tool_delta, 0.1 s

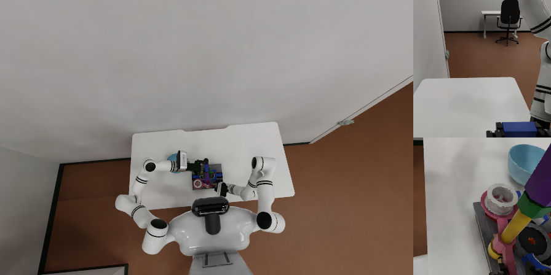R 45 1304 149, -54 81 22, 12 -19 98, 30. L -15 1068 218, 86 51 5, 6 -1 -100, 44. Camera 1396, -1 93 36, 100 1 0

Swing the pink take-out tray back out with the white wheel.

R503505502497501483501 L502499500500501500456
